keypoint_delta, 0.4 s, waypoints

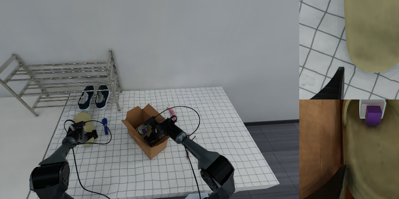R 31 770 411, -23 93 27, 76 0 65, 93. L -390 845 425, -17 93 32, 90 1 43, 99. Camera 926, 1 74 67, 100 -1 0

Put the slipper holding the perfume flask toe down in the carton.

R501501499495500495506500505 L500500500504500502496500498
